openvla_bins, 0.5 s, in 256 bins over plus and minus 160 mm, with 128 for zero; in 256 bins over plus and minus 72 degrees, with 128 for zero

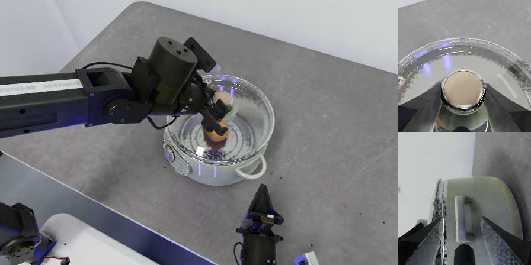R 121 122 498, 18 -80 57, -1 58 81, 40. L 44 -63 516, 67 -6 74, 54 72 -43, 45. Camera 606, 0 -52 -85

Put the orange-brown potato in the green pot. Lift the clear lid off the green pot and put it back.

128 128 128 128 128 128 115 128 130 132 128 128 127 184
